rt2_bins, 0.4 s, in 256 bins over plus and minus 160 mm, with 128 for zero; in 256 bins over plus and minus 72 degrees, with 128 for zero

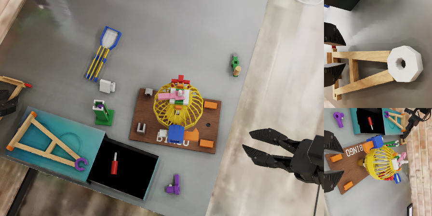R 354 -184 181, 44 69 -57, 84 -54 0, 34. L 542 509 25, 65 -35 -67, 48 88 0, 35. Camera 154 42 1013, 33 0 -94, -1 -100 0

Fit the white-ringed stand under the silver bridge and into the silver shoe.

0 128 128 128 128 128 128 175 128 128 128 128 128 128 255
